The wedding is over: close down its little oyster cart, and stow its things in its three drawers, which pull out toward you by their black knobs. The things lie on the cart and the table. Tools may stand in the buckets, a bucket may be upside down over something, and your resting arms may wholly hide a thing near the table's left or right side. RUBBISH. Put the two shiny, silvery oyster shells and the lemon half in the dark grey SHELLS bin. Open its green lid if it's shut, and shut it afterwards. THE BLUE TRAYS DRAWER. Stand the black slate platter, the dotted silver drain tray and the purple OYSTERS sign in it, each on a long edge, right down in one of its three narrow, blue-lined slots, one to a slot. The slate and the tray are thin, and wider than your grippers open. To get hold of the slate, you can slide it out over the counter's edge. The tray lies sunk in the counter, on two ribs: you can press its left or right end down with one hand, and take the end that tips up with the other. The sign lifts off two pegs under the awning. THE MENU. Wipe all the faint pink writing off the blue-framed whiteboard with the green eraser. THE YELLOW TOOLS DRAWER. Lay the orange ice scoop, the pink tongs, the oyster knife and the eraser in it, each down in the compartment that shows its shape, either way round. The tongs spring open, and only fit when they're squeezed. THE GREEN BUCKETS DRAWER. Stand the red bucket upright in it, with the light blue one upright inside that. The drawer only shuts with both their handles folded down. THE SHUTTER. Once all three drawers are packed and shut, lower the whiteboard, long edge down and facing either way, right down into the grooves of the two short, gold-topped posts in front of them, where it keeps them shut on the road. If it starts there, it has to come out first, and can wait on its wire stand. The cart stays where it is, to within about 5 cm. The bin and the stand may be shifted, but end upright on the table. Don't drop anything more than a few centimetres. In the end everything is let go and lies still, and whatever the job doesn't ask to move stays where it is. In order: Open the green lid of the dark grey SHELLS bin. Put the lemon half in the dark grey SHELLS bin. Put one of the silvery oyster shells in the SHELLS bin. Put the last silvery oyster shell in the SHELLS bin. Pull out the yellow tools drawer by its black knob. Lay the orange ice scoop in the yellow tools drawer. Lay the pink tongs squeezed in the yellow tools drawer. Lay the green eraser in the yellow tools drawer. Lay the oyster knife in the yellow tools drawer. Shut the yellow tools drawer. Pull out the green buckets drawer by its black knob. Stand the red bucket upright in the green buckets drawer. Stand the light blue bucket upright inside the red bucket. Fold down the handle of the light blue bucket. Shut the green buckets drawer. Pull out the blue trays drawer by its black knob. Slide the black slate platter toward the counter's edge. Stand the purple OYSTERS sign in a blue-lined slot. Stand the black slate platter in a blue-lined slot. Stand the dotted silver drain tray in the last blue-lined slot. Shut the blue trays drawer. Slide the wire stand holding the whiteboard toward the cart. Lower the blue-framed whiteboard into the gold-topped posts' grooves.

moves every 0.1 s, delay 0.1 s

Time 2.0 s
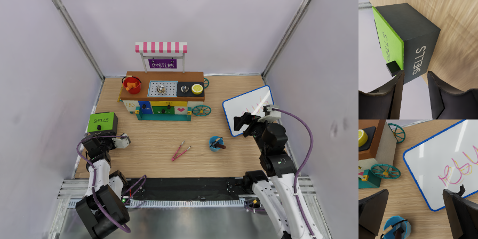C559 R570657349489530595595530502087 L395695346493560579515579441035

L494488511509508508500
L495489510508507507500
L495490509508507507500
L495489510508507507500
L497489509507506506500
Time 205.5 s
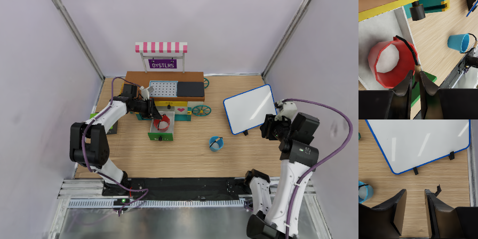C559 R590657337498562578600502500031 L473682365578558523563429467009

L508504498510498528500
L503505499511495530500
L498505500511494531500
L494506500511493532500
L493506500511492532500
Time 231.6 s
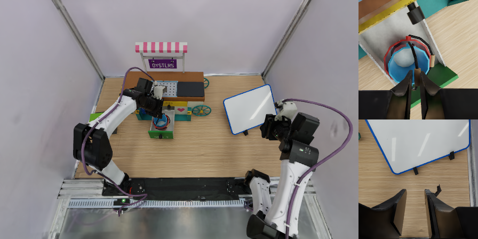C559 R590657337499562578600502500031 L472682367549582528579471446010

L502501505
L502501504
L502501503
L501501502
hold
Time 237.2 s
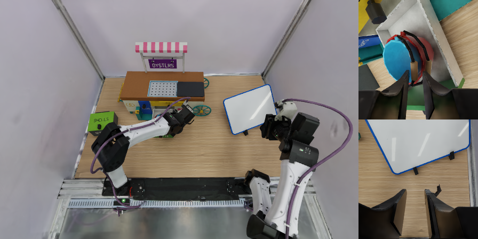C559 R590657337499562578600502500031 L479691362488575565568554450019

L503488506504499498500
L503488506504499498500
L503484502504499498500
L502480496504499499500
L502472491503499499500
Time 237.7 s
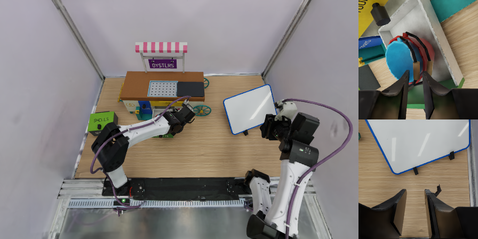C559 R590657337499562578600502500031 L480689362489575565569553451019

L502465488503500499500
L501453485503499499500
L498446484503499500500
L495459487
L492476490
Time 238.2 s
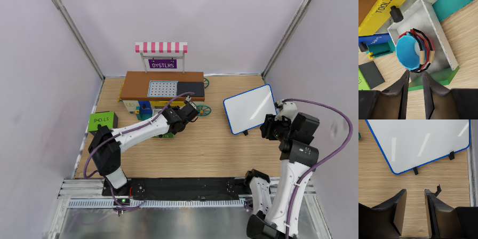C559 R590657337499562578600502500031 L484674358492574567570552451019

L489492494500498503500
L491498496500498503500
L494497499
L496497500
L497497500
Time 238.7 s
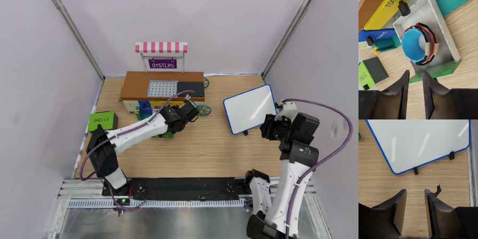C559 R590657337499562578600502500031 L482673356490574566569553451019

L498497500
L499497500
L499498500
hold
hold
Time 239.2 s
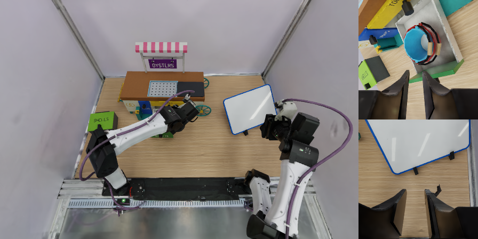C559 R590657337499562578600502500031 L481672356489573567569554453019

hold
hold
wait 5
L501505503496500495495
L501510506492500489495
L501513509489501483494
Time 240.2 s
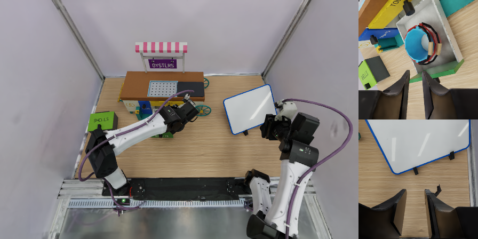C559 R590657337499562578600502500031 L482672356490574567570553452016

L502515511487501479495
L503516511486502477495
L508516509485503477500
L510516508486505477500
L511515506487505479500
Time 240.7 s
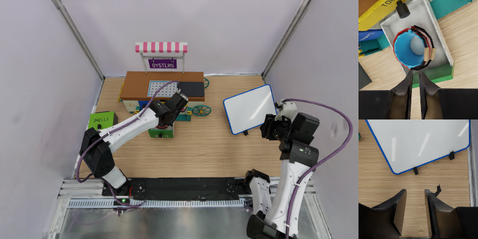C559 R590657337499562578600502500031 L480677361506583555582527449008

L510513505489505481500
L511510505490505483500
L510509505491505483500
L509510506491505483500
L508510505493505486500
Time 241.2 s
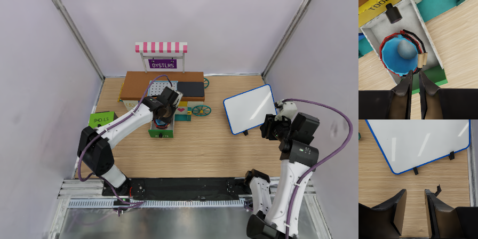C559 R590657337499562578600502500031 L480680362521587545585507448008

L508508503495505490500
L509505502497505493500
L507504502498504495500
L506505502498504496500
L505505502498503497500
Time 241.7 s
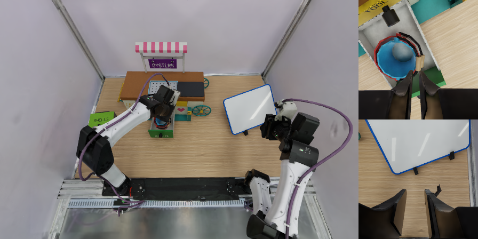C559 R590657337499562578600502500031 L481681363527586542585500447008

L504505502498503498500
L502505502
L500505501
L500504501
L500502501
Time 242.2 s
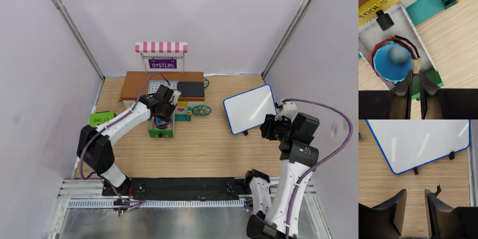C559 R590657337499562578600502500031 L482682363531586540583497444008

hold
hold
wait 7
L499503500
L499508500
L499512500
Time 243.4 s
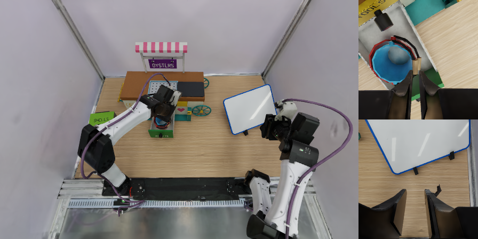C559 R590657337499562578600502500031 L483682363531586540583497444008

L498516499
L498518497
L499517498
L500515498
L501515499
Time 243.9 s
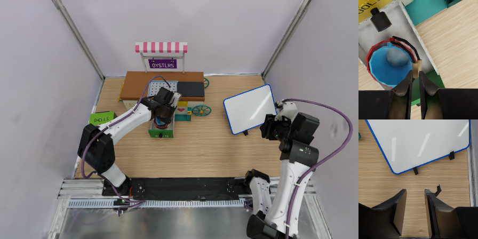C559 R590657337499562578600502500031 L482686363531586540583497444008

L500513498
L500514498
L500514497
L500513496
L499511496
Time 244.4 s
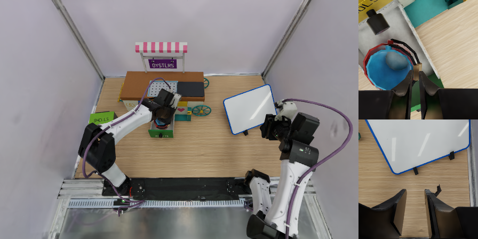C559 R590657337499562578600502500031 L483688364531586541583497444008

L499509496
L499508496
L499508496
L499508496
L499508496
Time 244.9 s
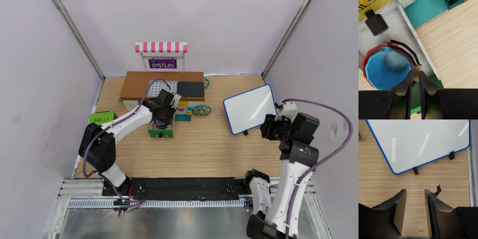C559 R590657337499562578600502500031 L483689364531585541583496444008

L498507495
L496507494
L495507493497500502500
L495507493497500502500
L496507493497500502500
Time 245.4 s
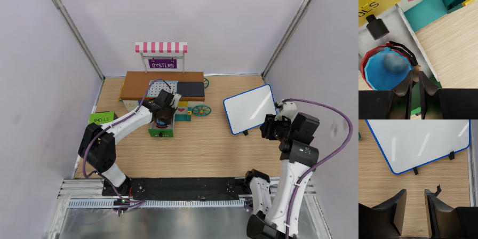C559 R590657337499562578600502500031 L483689365533584543583496444008

L496507493496500502500
L496507493496500502500
L495495493496500503500
L496484492496500503500
L494476489498498502500
L493468489500496501500
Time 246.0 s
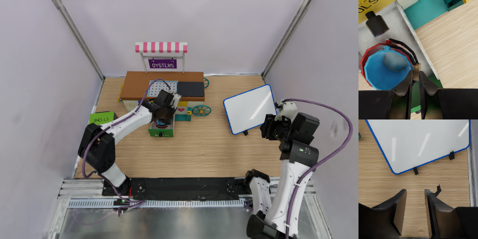C559 R590657337499562578600502500031 L482689362530587539583497444008

L491466485509490497500
L489464479516484494500
L487468470520481492514
L488473468521480492514
L492478478518481492510
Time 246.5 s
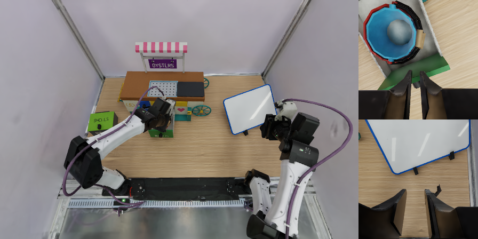C559 R590657337499562578600502500031 L475686349524583550589501455021

L493488483517480492507
L494493488517479491507
L494497488517480492505
L498497496516481491500
L503494506515483491500
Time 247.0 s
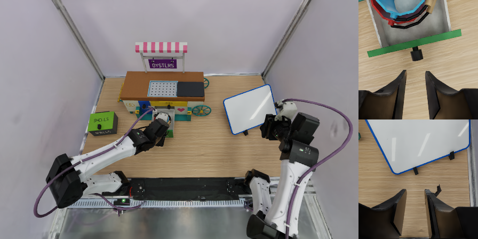C559 R590657337499562578600502500031 L470690338516577561595505470028

L505494511514485491500
L506493512513488491500
L507493511511490492500
L508492510510492493500
L509491510510492493500
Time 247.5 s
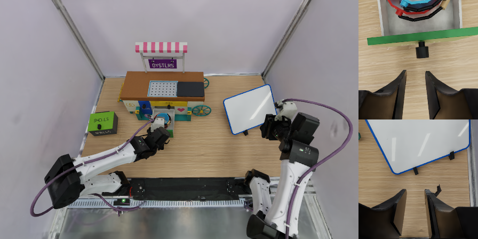C559 R590657337499562578600502500031 L468695338510572569598504483028

L509493508509493494500
L507495507508493494500
L507492508508495495500
L507488509507496495500
L508486509507497495500
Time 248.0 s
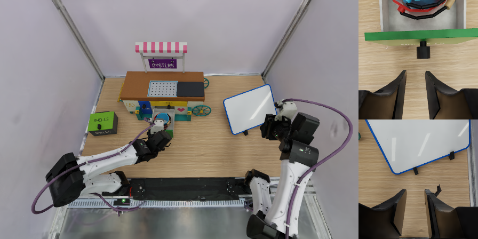C559 R590657337499562578600502500031 L468697338507569572599502488028

L508486508506497495500
L508486508506498496500
L507487507506498496500
L507487507505498497500
L506489506504499497500
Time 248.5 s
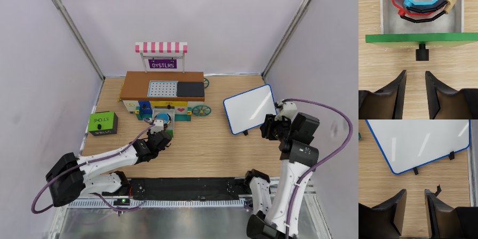C559 R590657337499562578600502500031 L469696339507567574599501489028

L505490505503499498500
L505491504502500498500
L504493503
L503496501
hold
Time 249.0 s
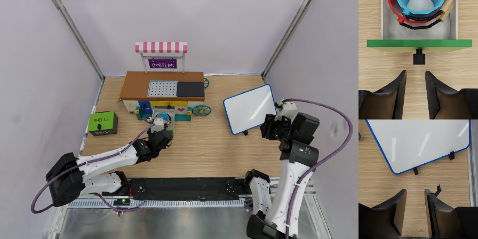C559 R590657337499562578600502500031 L470694340508564576600500491028

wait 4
L501499509
L502499519500500499500
L503498530
L503501537
L504503542
L506503545499504499500
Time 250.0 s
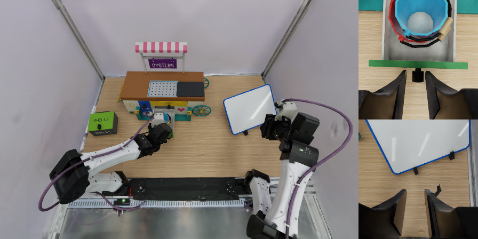C559 R590657337499562578600502500031 L471693349506564577600499493028

L506502537500504499500
L506500539501504499500
L506499541501505499500
L505499540501504499500
L505498545502503498500
